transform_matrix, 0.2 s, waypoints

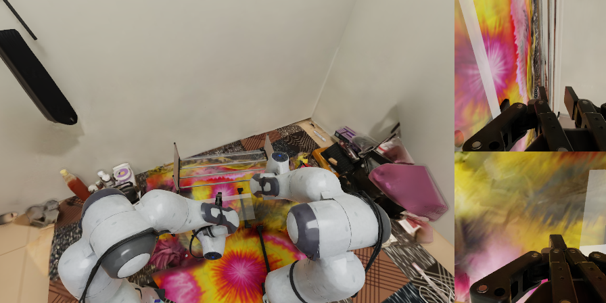R 440 -293 123, 2 0 -100, -2 100 -1, 1. L 435 -40 150, 93 -9 -35, 35 -4 94, 26. Camera -114 -43 1131, 66 -4 -75, -5 -100 1
right matrix: -1.000 -0.018 0.021 0.440 -0.018 1.000 -0.005 -0.293 -0.021 -0.005 -1.000 0.123; gripper: 0.001
left matrix: 0.100 0.349 0.932 0.435 0.995 -0.038 -0.093 -0.040 0.003 0.936 -0.352 0.150; gripper: 0.026

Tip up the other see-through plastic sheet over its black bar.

right matrix: -1.000 0.000 0.015 0.443 -0.001 1.000 -0.004 -0.266 -0.015 -0.004 -1.000 0.098; gripper: 0.000
left matrix: 0.088 0.326 0.941 0.398 0.995 -0.081 -0.065 -0.012 0.055 0.942 -0.332 0.147; gripper: 0.031
